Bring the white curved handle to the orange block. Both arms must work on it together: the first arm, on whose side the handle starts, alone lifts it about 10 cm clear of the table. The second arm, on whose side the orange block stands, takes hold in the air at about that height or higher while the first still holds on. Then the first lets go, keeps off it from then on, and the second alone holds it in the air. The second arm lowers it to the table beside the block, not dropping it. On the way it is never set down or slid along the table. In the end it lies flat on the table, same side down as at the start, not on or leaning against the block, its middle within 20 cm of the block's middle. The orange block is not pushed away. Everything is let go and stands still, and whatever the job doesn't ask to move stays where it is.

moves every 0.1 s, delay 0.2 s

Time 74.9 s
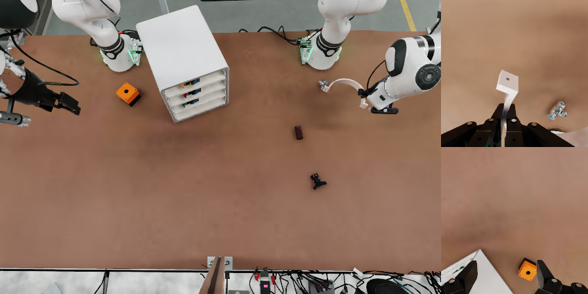C571 R387651329502599511401500514078e365600434 L645730387504592538400502505008e627595456

R523507501506504498500 L452485497499494503492
R525508501506505498500 L447485496499493503492
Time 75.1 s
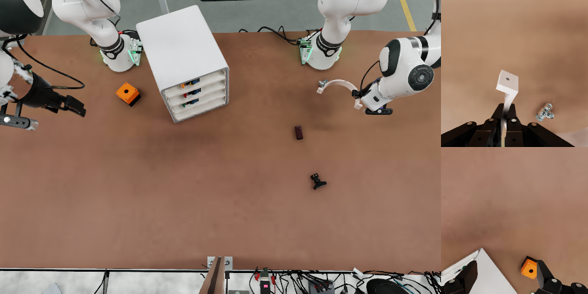C571 R390653329502599513401500515078e365601433 L639730386503592538400503502008e626595456

R520506500505504498500 L455486498499495503492
R521507500505504498494 L454486498500495503492
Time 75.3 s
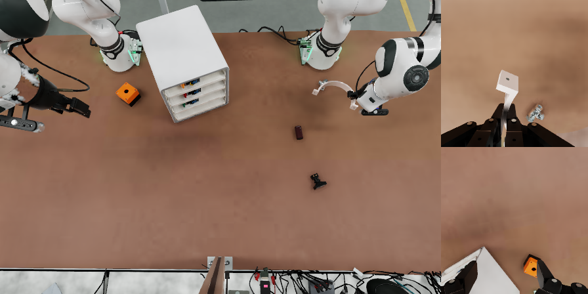C571 R393655329503599515401500517078e366602431 L633729385502593538400502499008e625595456

R522507500506505498494 L452487497500494503492
R524508501506505498494 L447488496500493503492
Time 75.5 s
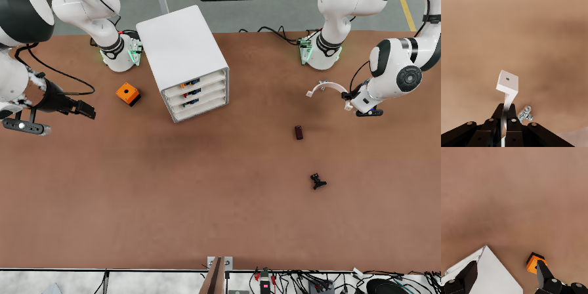C571 R395657329503598517402500518077e366602430 L627728384501593537400502497008e624595456

R521506500505504499500 L455489497501495503492
R521507500505504499500 L454490497501495502492
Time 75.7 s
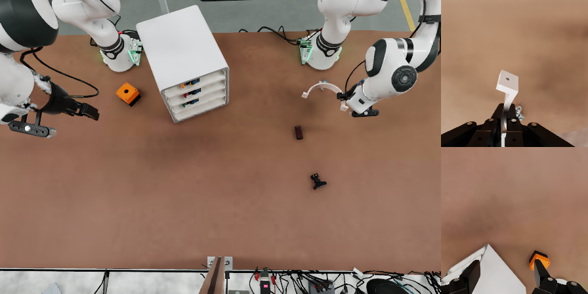C571 R398659329504598519402500520072e367603429 L621727383499593537400502493008e624595456

R522508501506504498500 L452492495501494503492
R524509501506505498500 L447493494502493503492
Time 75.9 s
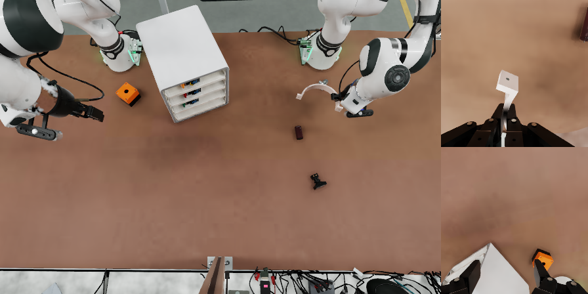C571 R400661329504598521402500521071e368604427 L615727382499593536400502491008e623595456

R520506501505504498500 L456495495502494503492
R520507501506504498500 L455496494502495502492
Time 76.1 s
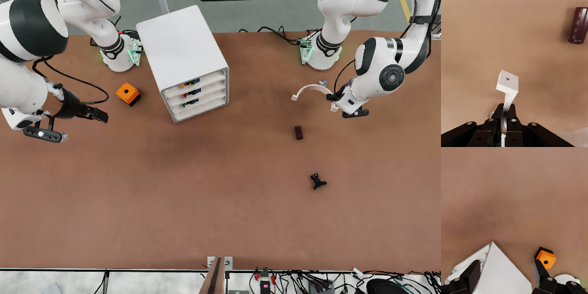C571 R403663329506597523403500523071e368605426 L609726381497593535401502487008e622595455

R522508501506505498500 L453497493502494503492
R524509501506505498500 L447496492502493503492
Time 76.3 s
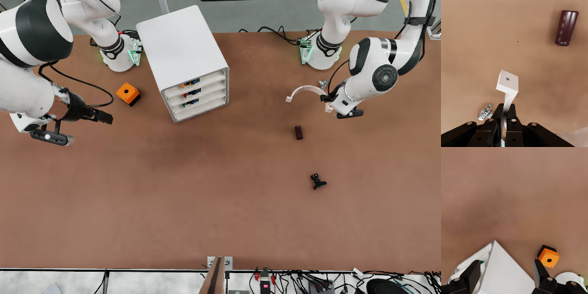C571 R405665330506597525403500524071e369605424 L604725380497594535401502485008e621595454

R520507500505504499500 L455497493502495503492
R521508501505504499494 L454497492502495502492
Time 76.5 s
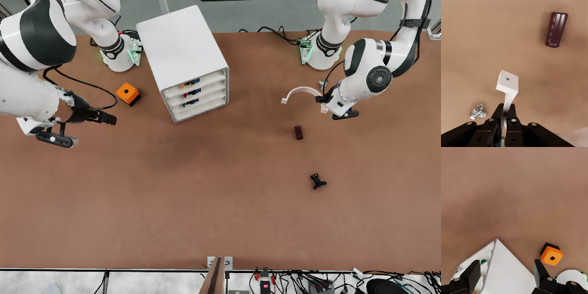C571 R407667330508596527403500526071e369606423 L598725379495593535402502481008e620595453

R522508501506504498494 L451498492502494503492
R524509501506505498495 L446497490502493503492
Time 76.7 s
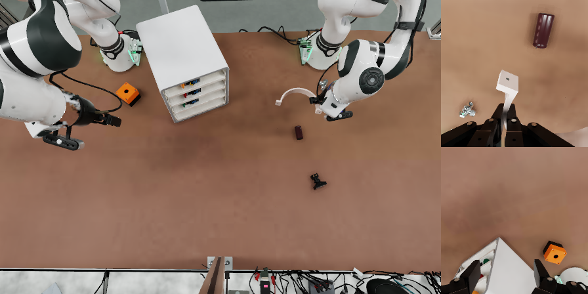C571 R410669330508595529404500527070e370607421 L592725378495593535402502479008e619596451

R519507501505504498500 L454498492501494503492
R520508501505504498500 L453498492501494502492
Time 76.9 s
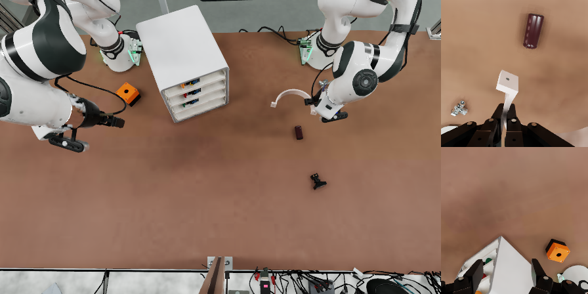C571 R412671330509595531404500528065e371608420 L586725376493593536403502476008e618596449

R521508501506504498500 L451498491501494503492
R523510501506505498500 L446497490501493503492
